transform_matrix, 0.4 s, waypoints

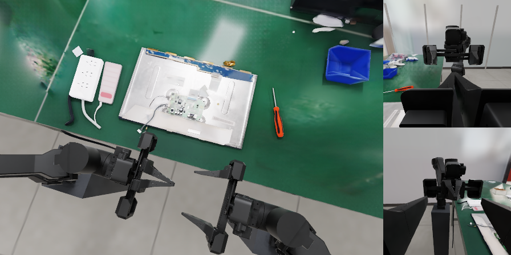R 61 -51 261, 1 100 2, 100 -1 -1, 85. L 67 6 248, 1 -100 3, -100 -1 0, 0. Camera 89 -39 781, 21 6 -98, 28 -96 0
right matrix: 0.008 1.000 0.011 0.061 -0.025 -0.011 1.000 -0.051 1.000 -0.009 0.025 0.261; gripper: 0.085
left matrix: 0.003 -1.000 0.010 0.067 0.030 -0.010 -1.000 0.006 1.000 0.003 0.030 0.248; gripper: 0.000

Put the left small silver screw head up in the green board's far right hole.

right matrix: 0.005 1.000 0.016 0.041 -0.026 -0.016 1.000 -0.087 1.000 -0.006 0.026 0.278
left matrix: 0.005 -1.000 0.010 0.067 0.030 -0.010 -1.000 0.006 1.000 0.005 0.029 0.248
